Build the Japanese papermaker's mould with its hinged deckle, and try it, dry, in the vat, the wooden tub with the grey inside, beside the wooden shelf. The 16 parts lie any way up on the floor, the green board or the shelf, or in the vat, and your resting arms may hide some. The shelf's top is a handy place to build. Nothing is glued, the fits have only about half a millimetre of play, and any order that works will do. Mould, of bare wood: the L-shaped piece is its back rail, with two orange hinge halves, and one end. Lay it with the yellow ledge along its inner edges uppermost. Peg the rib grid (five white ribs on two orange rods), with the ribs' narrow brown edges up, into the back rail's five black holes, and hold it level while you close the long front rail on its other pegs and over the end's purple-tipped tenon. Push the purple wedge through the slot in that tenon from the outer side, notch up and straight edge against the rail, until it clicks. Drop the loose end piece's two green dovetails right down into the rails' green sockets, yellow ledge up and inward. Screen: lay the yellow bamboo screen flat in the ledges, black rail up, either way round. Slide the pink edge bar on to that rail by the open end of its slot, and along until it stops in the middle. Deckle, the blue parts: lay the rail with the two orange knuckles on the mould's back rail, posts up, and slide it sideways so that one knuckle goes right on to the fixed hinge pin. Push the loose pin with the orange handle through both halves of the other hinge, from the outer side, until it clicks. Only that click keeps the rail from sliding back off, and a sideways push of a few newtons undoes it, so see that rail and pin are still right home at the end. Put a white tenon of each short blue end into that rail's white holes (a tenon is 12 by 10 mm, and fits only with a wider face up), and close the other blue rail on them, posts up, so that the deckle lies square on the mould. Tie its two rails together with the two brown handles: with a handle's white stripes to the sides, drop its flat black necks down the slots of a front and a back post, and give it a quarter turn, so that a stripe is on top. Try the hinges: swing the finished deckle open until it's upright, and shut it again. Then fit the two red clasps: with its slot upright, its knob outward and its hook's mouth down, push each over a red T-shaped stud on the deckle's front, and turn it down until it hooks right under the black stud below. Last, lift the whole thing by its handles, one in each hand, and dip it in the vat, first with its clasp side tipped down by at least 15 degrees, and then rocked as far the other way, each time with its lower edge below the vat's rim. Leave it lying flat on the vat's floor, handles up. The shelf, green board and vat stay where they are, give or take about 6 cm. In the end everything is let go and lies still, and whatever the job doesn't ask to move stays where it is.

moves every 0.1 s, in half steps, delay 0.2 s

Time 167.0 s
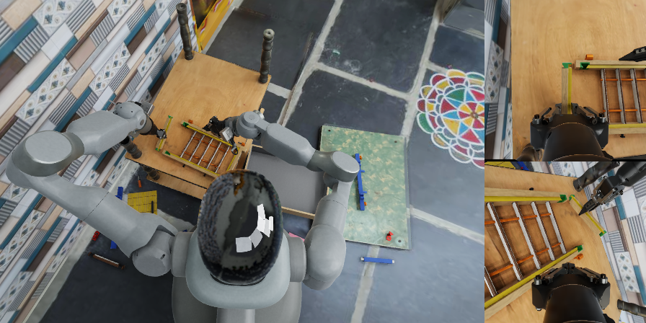C569 R461783397435569532454431556000e588731326 L420786387514596523591497458020e386652307

R498502498 L495516508
R498502498 L494516506e534490526
R498502498 L494516506e540486530
L494514504
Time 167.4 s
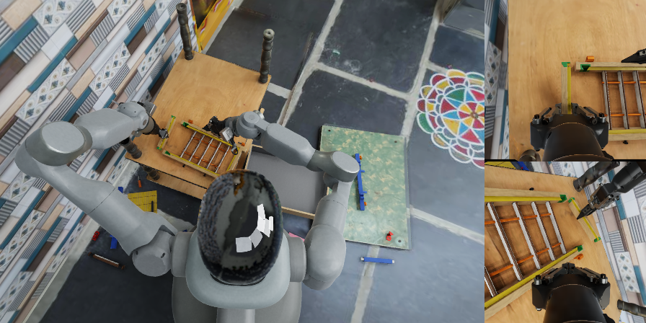C569 R461783397435569532454431556000e588731326 L420788388514596524591498458020e392650311

L494508502
L494504500
L494504500
L494504500
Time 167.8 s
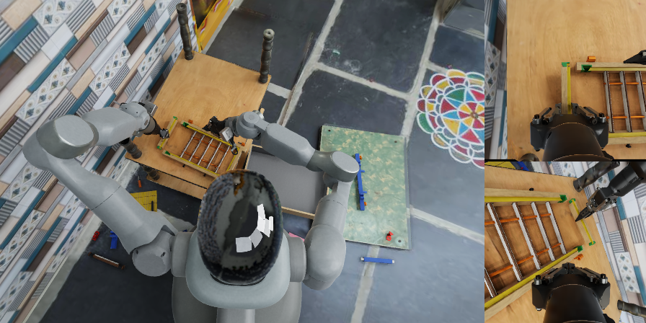C569 R460783397435569532454431556000e587731326 L420790389513596524591498458020e396648314

L494502500
L494502500
L494502500
L494502500
L494502500
L494482500
L494464500
L514442497494500504490
L529432486491500511490e578434499
L543452483491502511490e597436510
